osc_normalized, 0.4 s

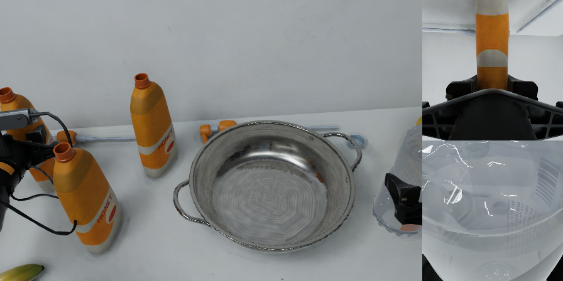R 366 -254 114, 93 12 -35, 12 -99 -1, 73. L 508 388 120, 96 11 -26, -12 99 0, 37. Camera 40 32 548, 70 4 -71, -1 -100 -7

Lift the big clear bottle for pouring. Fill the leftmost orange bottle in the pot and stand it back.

[-0.008, 0.005, 0.147, -0.013, -0.004, 0.013, 0.35, -0.001, 0.001, 0.169, 0.002, -0.003, -0.003, 1.00]
